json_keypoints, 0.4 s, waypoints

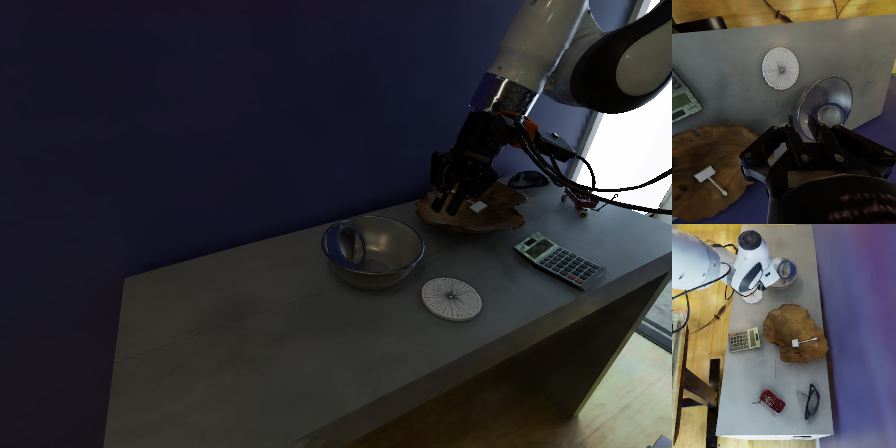R 491 326 143, 9 34 -93, 27 89 36, 31. Camera 138 763 436, 74 -43 -53, -51 -86 -2
{"arm": {"points": [479.6, 285.0, 255.2, 483.7, 303.4, 133.9, 497.6, 349.3, 152.2]}}

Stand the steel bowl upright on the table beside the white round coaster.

{"arm": {"points": [501.6, 329.6, 237.1, 502.1, 330.9, 114.4, 520.7, 377.6, 125.8]}}
